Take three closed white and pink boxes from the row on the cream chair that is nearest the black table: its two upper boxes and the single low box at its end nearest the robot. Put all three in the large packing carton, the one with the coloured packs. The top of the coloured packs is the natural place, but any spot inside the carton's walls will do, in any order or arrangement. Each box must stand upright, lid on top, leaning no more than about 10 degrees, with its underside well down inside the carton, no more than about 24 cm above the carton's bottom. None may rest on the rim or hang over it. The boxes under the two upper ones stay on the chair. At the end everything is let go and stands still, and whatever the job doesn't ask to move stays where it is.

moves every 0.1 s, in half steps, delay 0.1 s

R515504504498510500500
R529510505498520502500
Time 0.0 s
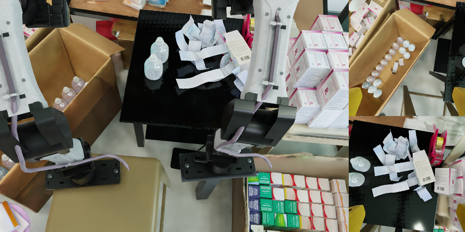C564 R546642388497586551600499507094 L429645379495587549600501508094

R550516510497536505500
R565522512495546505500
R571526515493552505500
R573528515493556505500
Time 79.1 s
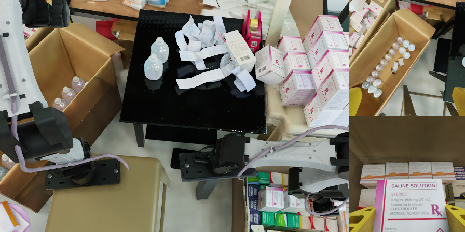C564 R644768298575566493493498400060 L429645379495587548600501508094

R506490499
R504494501
R500498502
hold
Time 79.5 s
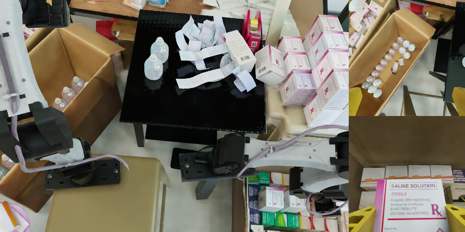C564 R645766298575565493493498400060 L429645379495587548600501508094

hold
R498512502
R498522502
R498526502
R492534503
R483546505
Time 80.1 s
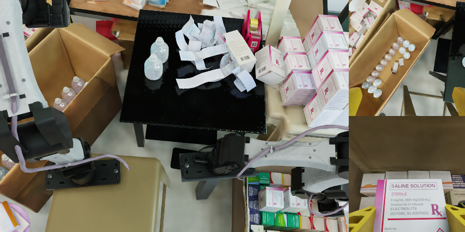C564 R648765298577563493493498400060 L429645379495587548600501508094

R477552506501500506500
R479546505501500506500
R479544505501500506500
R481544505501500506500
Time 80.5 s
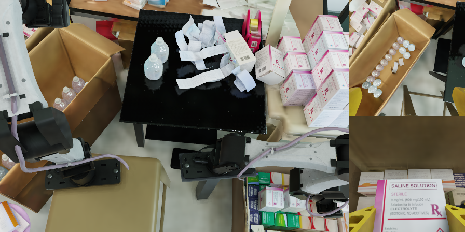C564 R648768298577563493493498400060 L429645379495587548600501508094

R481542505501500506500
R479538505501500508500
R479534505501500506500
R481532505501500506527
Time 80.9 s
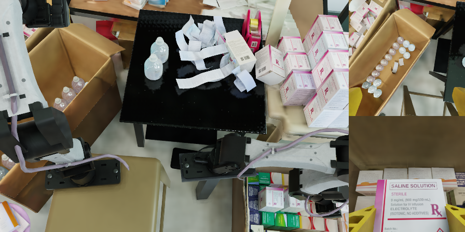C564 R648769298577563493493498400060 L429645379495587548600501508094

R479532505501500506527
R479532505501500508516
R475532506501500508500
R483522505501500506500
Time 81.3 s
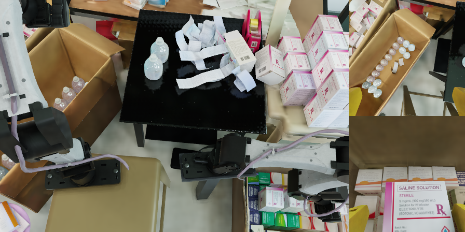C564 R647771298577563493493498400086 L429645379495587548600501508094

R490512504
R496504501
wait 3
R498468500
R498436500
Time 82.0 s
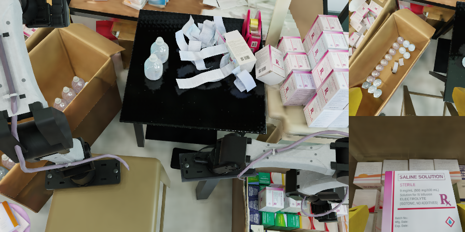C564 R645773298576565493493498400086 L429645379495587548600501508094

R494388501500500500500
R504348497499500494500
R481344497501500504500
R451360500503502518500
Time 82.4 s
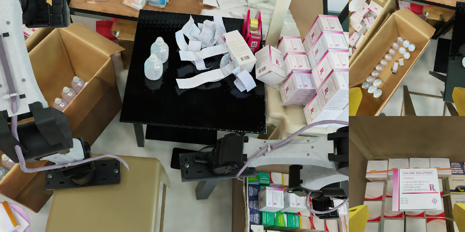C564 R639757299570571494493499400086 L429645379495587548600501508094

R429374501504502524500
R427376497501502520500
R422380496501502520500
R420386496501500520500
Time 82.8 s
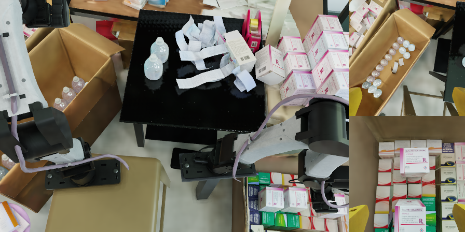C564 R625742301554584497493501400086 L429645379495587548600501508094

R456420493499500506500
R491454491
R495486495
R491494497
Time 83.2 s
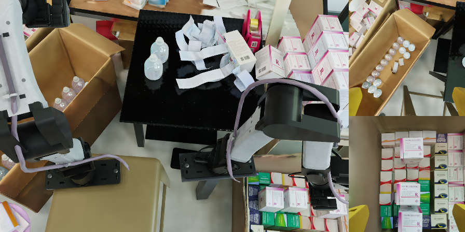C564 R618730301549587497492501400086 L429645379495587548600501508094

R493492497
R495492497
R497490496
R500492498
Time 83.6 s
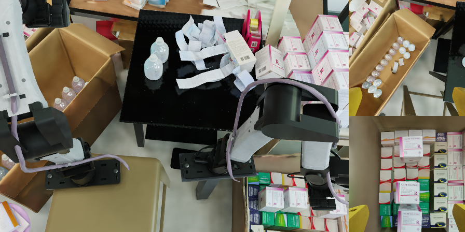C564 R618730300549587497492501400086 L429645379495587548600501508094

hold
hold
hold
hold
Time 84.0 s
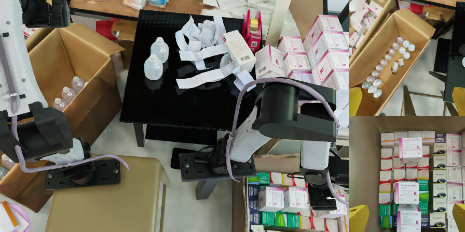C564 R618730300550587497492501400086 L429645379495587548600501508094

hold
hold
hold
hold
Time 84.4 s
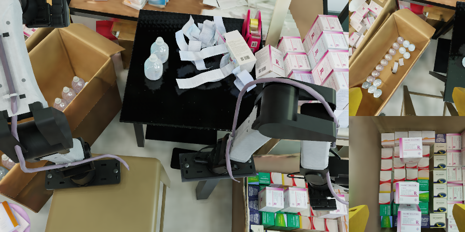C564 R618729300550587497492501400086 L429645379495587548600501508094

hold
hold
hold
hold
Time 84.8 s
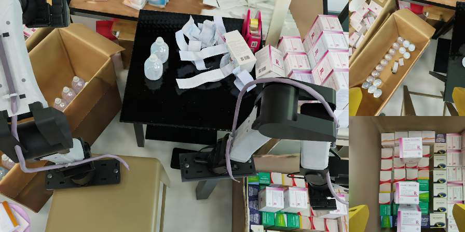C564 R618729300550587497492501400086 L429645379495587548600501508094

hold
hold
hold
hold
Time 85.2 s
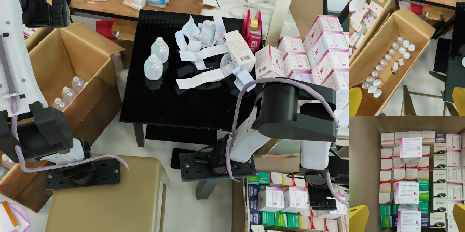C564 R618729300550587497492501400086 L429645379495587548600501508094

done
